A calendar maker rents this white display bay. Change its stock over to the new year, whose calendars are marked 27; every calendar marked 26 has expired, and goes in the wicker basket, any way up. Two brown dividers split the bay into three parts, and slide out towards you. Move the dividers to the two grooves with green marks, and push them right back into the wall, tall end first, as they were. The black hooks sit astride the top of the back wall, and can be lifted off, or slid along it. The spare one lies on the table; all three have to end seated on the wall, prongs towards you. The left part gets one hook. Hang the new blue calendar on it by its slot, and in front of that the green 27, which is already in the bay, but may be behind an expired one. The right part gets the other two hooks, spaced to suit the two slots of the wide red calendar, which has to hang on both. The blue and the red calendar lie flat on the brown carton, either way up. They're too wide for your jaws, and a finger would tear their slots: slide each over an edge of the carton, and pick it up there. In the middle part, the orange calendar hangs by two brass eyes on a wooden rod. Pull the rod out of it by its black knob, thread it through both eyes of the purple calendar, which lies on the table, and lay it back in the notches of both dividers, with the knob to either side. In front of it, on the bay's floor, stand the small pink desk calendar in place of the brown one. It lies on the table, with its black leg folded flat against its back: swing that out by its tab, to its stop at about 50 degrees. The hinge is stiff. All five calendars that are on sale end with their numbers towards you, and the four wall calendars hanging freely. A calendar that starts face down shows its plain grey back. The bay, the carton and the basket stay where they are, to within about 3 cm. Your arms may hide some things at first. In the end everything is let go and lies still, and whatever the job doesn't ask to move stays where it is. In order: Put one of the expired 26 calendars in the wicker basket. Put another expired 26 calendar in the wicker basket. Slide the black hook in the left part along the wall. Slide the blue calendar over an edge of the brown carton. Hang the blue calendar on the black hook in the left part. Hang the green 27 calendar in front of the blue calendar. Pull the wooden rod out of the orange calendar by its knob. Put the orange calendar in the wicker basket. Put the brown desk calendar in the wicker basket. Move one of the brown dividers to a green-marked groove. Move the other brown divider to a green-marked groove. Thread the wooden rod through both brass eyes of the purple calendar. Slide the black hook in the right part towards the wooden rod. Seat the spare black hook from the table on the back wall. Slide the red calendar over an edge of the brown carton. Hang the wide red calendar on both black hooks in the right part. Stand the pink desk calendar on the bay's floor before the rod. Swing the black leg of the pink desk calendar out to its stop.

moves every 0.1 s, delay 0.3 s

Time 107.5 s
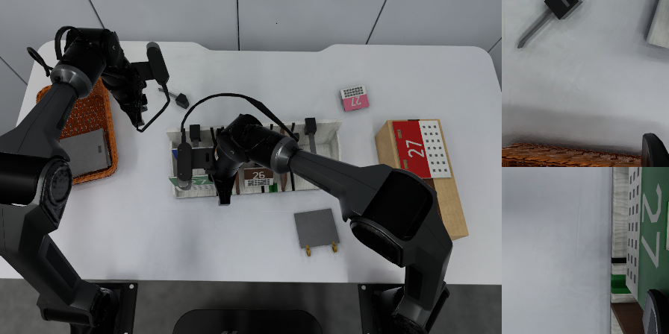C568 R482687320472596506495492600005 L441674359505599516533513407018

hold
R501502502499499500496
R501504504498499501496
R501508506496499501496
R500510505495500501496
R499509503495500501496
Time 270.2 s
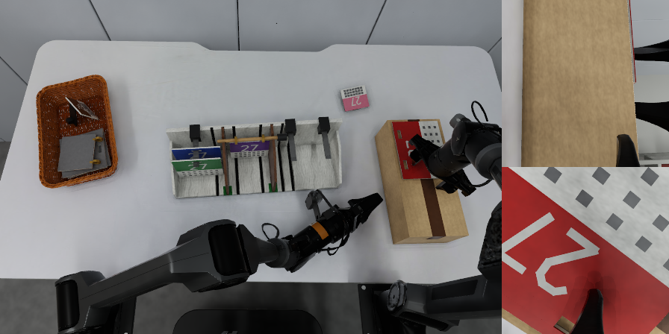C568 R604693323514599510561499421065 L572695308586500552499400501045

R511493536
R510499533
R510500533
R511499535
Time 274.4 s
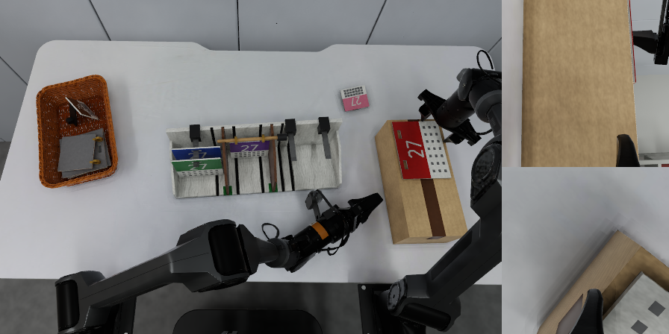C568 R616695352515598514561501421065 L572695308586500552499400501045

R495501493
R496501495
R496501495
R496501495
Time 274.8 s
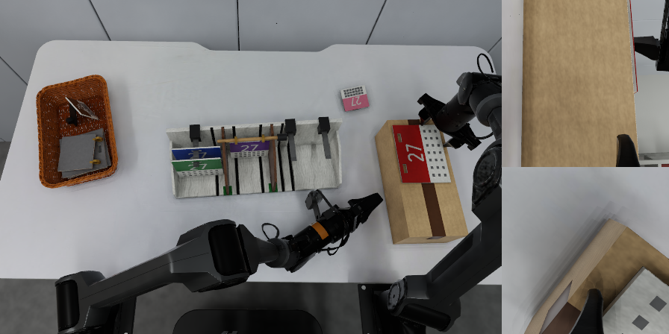C568 R615695350515598513561501421065 L572695308586500552499400501045

R497501496
R498501497
R498500499
R498500499
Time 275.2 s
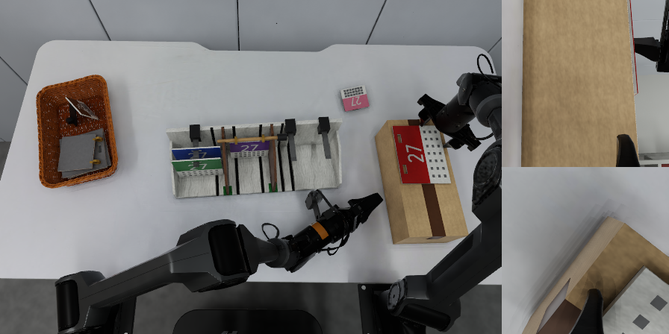C568 R615695349515598512561501421065 L572695308586500552499400501045

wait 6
R499500496
R497500492
R495501485
R494501481
R493501479
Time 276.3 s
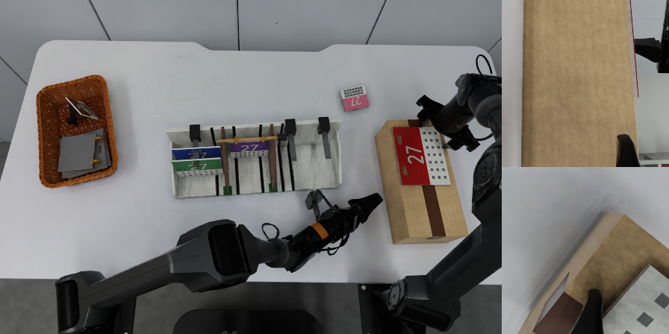C568 R614695348514598511561500421065 L572695308586500552499400501045

R493501479
R493501478
R493502478
R493502478
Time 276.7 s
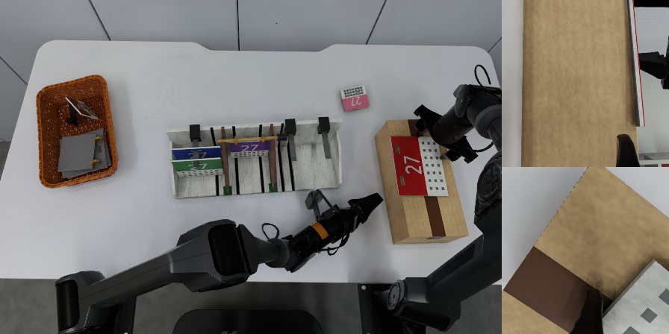C568 R610695340514599510560500420065 L572695308586500552499400501045

R494501478
R494502477
R494502477
R495501481
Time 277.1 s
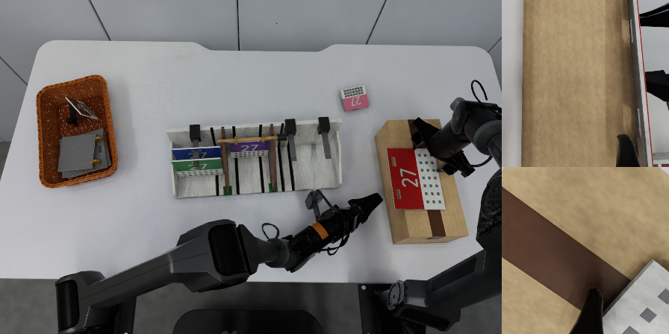C568 R607695332514598511560500420065 L572695308586500552499400501045

R495502483
R496502485
R496502486
R498502491
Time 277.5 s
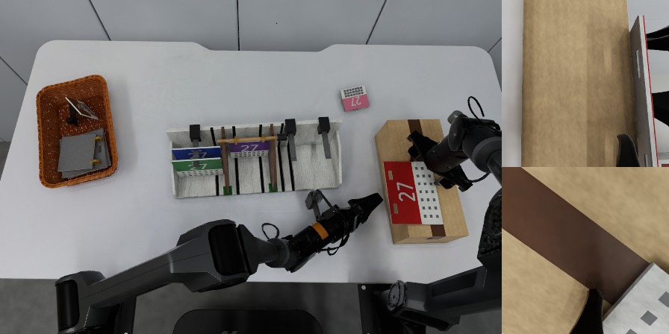C568 R604695325514598511560500420065 L572695308586500552499400501045

R499502493
R500501494
R500501496
R501502498
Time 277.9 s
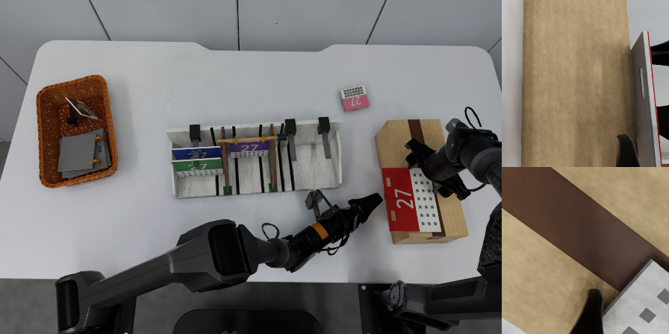C568 R603695321514598511560501420065 L572695308586500552499400501045

R502501499
R502501499
R502500501
R503500503
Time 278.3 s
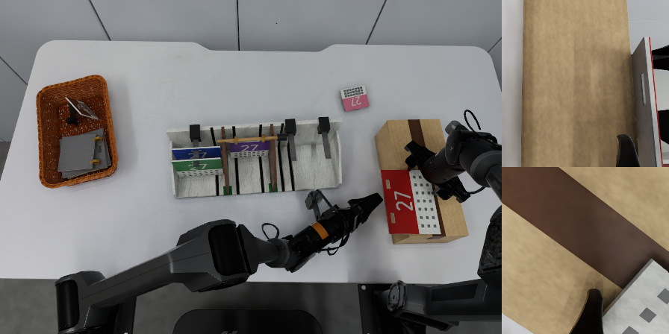C568 R602695320514598511560501420065 L572695308586500552499400501045

R504497506
R506495510
R506494512
R506494513
R504495511
R504496509
R503496508
R503496508
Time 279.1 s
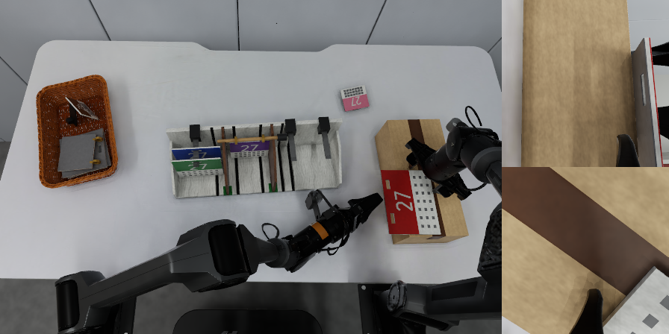C568 R603695321514598511560500420065 L572695308586500552499400501045

R503496508
R503496508
R503497506
R502499504
R501500502
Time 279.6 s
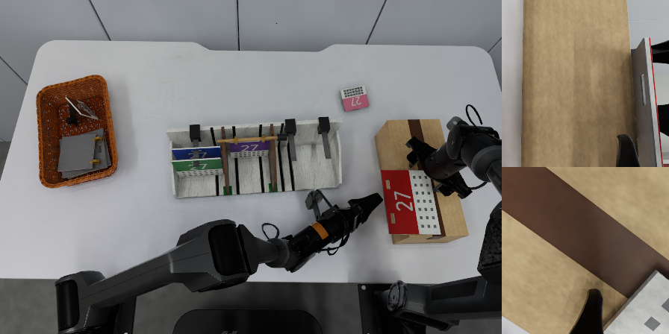C568 R603694322514598511560500420065 L572695308586500552499400501045

hold
hold
hold
R501494500 L502500500
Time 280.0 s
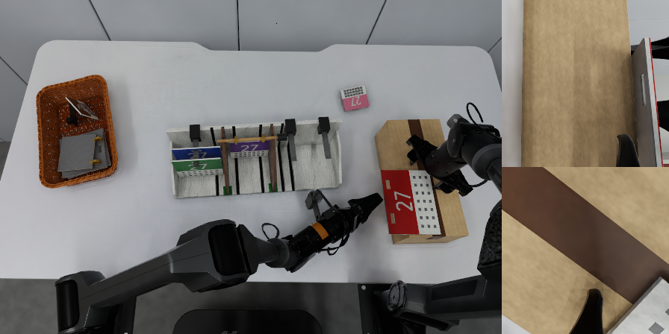C568 R603694323515598512561500421065 L572695308586500552499400501045

R500488500 L503500500500501500500
R500477501501499501500 L506500501500502500500
R500468501 L509501501501504501500
R499462506505492501505 L512502501500504501500
R498461510508487502505 L513505500500503502500
R494468515510481502507 L513507501
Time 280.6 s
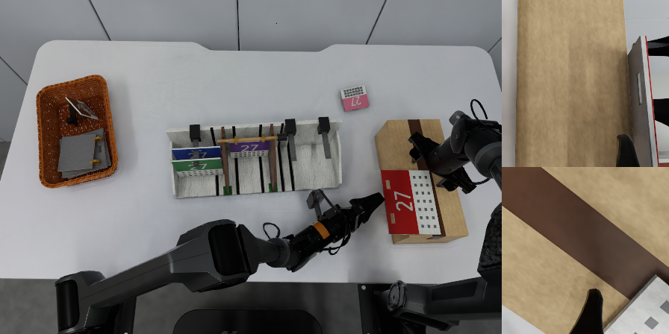C568 R604689324514598512562501422065 L573693307586499550498400500045

R490474519511479502505 L513507501
R485483522511478502507 L513507501
R482489525512477502506 L513507500
R479495530513477502508 L511507500
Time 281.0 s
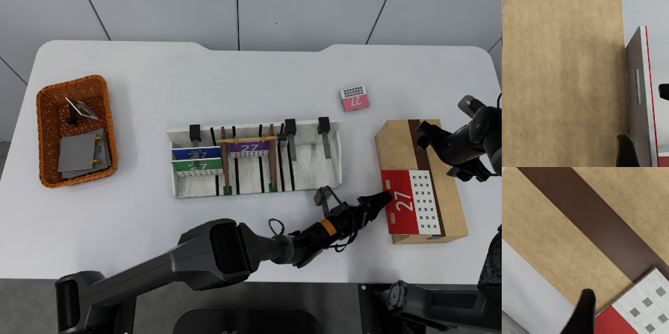C568 R602679328508597521575508434074 L578692308587499548498400501045

R477500534513477501505 L509507499
R477507537512478501507 L505508498
R476512540512479500505 L503508497
R483509531510485500500 L501508497
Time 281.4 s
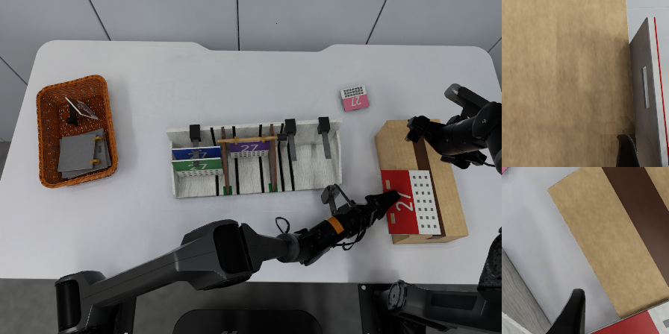C568 R596677335498594533589517457083 L581692309588499548498400500045

R486508533510486499505 L501507497500500501481
R486509537511486498505 L501506497500500501481
R488509535511487497500 L501505496500500501491
R490510537512488496505 L501503497500500501489
